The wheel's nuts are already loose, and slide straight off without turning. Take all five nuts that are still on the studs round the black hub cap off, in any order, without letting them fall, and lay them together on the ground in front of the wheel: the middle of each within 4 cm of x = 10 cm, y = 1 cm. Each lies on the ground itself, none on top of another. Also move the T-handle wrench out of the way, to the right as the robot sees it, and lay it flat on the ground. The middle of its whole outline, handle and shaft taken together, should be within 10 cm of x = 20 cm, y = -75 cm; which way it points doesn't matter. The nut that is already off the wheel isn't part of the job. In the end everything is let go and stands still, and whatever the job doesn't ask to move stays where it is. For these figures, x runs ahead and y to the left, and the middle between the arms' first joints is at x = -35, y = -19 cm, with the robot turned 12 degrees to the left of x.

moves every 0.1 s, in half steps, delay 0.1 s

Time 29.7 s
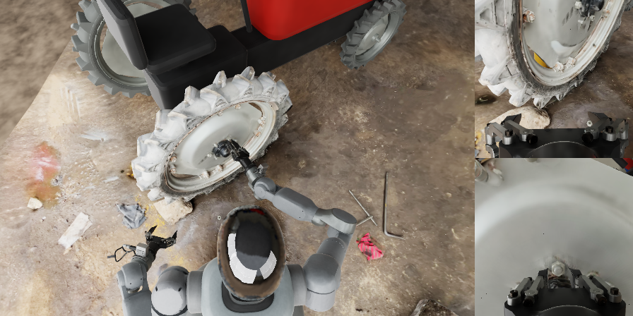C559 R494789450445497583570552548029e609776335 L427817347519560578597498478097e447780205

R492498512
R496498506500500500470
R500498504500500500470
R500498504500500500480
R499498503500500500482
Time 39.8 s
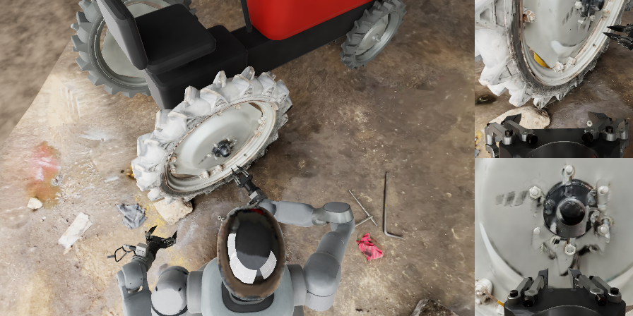C559 R499825436444504583572453551029e608769341 L427817347519560578597498478097e447780205

R476474554510502505500
R477488541
R477494530
R483496522
R486496518
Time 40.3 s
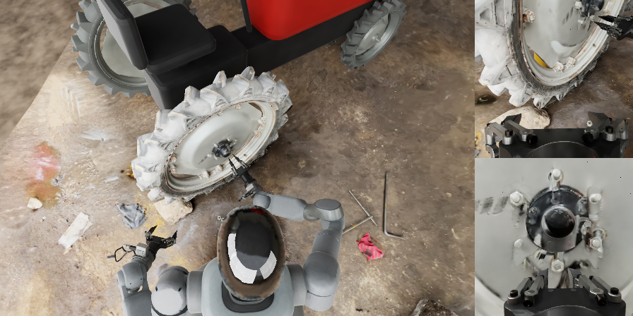C559 R495820447446497584575452546029e600771344 L427817347519560578597498478097e447780205

R487498516
R488496513
R488496513
R490496512
R490496512
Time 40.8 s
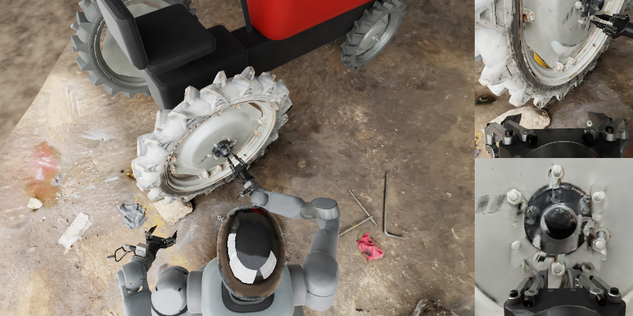C559 R493820450446497584575452546029e597771346 L427817347519560578597498478097e447780205

R491496510
R494496507500500500471
R494498502501498502471
R496498501501498502481
R498500501500500500482
